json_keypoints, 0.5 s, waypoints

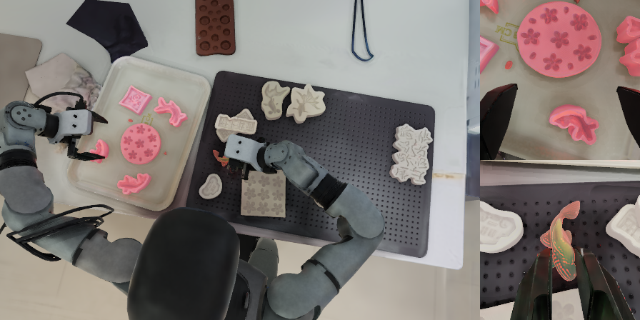R 264 14 47, -1 69 -73, 100 -2 -3, 15. L 239 322 81, 11 -57 -82, -98 -21 2, 81. Camera 107 -36 774, 21 4 -98, 21 -98 0
{"right": {"points": [265.4, -68.2, 133.7, 246.3, 14.5, 47.1, 281.5, 13.9, 46.0]}, "left": {"points": [225.2, 390.3, 178.9, 189.3, 311.4, 81.8, 288.0, 333.0, 80.2]}}

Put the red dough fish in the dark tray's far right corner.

{"right": {"points": [267.0, -66.1, 141.1, 256.7, 18.4, 55.9, 276.7, 18.1, 55.5]}, "left": {"points": [225.3, 390.2, 179.0, 189.1, 311.3, 81.8, 288.1, 333.1, 80.2]}}
